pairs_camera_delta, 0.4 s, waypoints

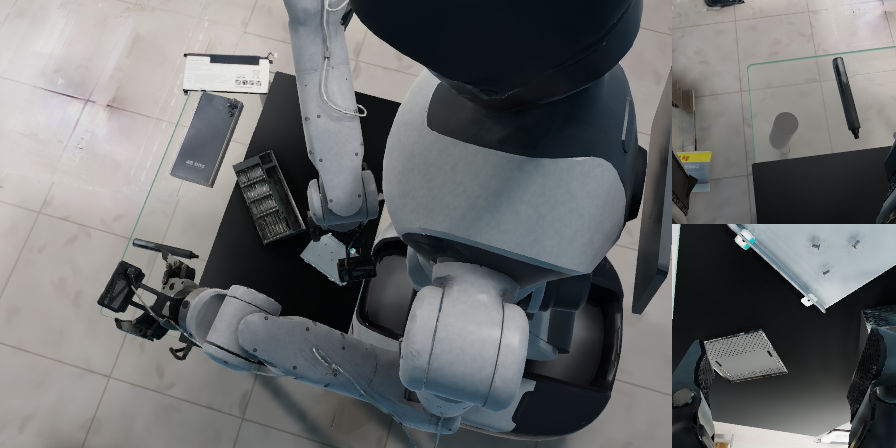R 4 2 1117, -3 18 98, -98 17 -6, 92. L -314 107 920, -77 -14 63, 38 -88 27, 121. Camera 1128, 0 -28 -96

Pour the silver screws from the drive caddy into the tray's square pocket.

R: position x=-7 y=+20 z=-5 rotation rx=+0.7 ry=-5.2 rz=-16.8 grip=+1
